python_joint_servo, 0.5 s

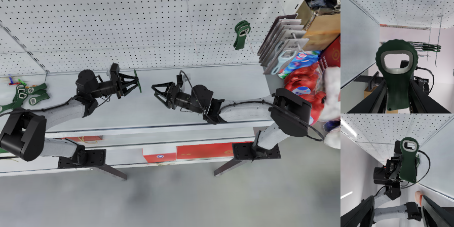R joints 65 92 46 44 0 86, 203 39 238, 42 91 -4, 4 -6 -100, 61. L joints -27 79 30 43 48 -89, 268 127 211, 27 -96 -8, 9 -5 99, 30. Camera -187 -3 928, 39 -1 -92, -4 -100 -1
right.servo_j([1.137, 1.606, 0.801, 0.765, 0.006, 1.507])
right.gripper.move(0.061)
left.servo_j([-0.465, 1.380, 0.521, 0.747, 0.834, -1.558])
left.gripper.move(0.030)

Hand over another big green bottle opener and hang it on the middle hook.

right.servo_j([1.152, 1.653, 0.821, 0.814, -0.033, 1.562])
right.gripper.move(0.062)
left.servo_j([-0.528, 1.384, 0.531, 0.879, 0.849, -1.604])
left.gripper.move(0.000)
